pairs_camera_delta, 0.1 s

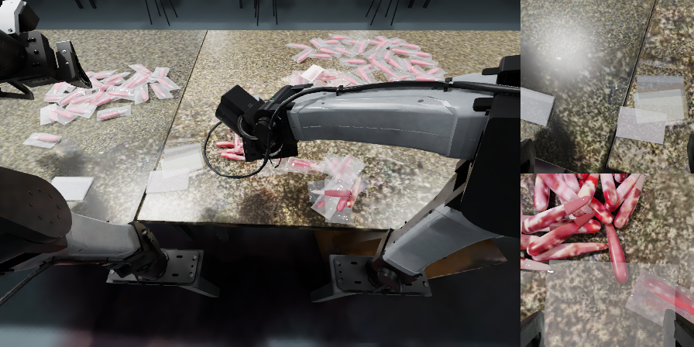R 27 -69 554, 8 -4 100, 99 -11 -9, 75. L -372 -157 392, -12 8 99, 96 -25 14, 98. Camera 548, -2 -55 -83

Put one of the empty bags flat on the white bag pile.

R: position x=-79 y=+1 z=+22 rotation rx=-4.5 ry=-13.5 rz=-21.8 grip=-4 | L: position x=-17 y=+7 z=-5 rotation rx=-0.1 ry=-2.2 rz=-3.4
